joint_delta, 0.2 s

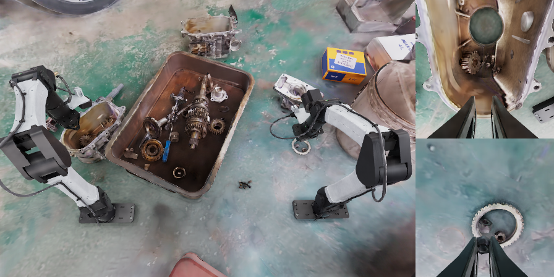R joints 8 90 57 -53 0 -8, 277 -361 70, 9 1 -100, 27 -96 2, 15. L joints 21 99 93 -84 0 57, 288 513 179, -1 0 -100, -58 -81 1, 18. Camera -170 23 928, 47 0 -88, -2 -100 0

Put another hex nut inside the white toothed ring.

R455545523507497420485 L500500500500500500499
